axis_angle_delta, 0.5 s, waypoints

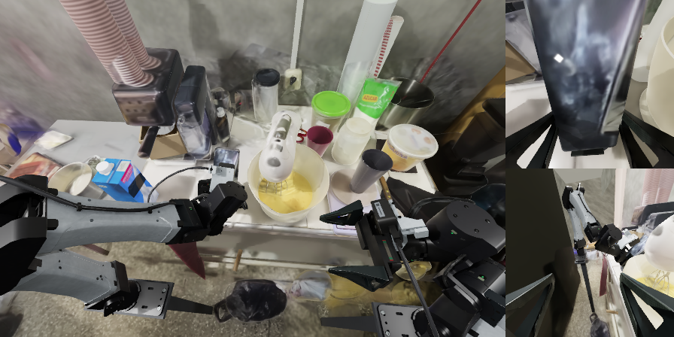R 107 -108 231, -4 100 -5, 99 4 -13, 95. L 304 147 92, 87 6 -49, -1 -99 -14, 79. Camera -19 9 626, 58 9 -81, 9 -100 -4

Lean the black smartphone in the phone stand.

right position: 0.0 0.0 0.0; rotation: 0.18 0.79 0.59 0.2; gripper: 9.6
left position: -0.5 0.4 -2.1; rotation: 0.50 0.73 -0.48 2.3; gripper: 7.2
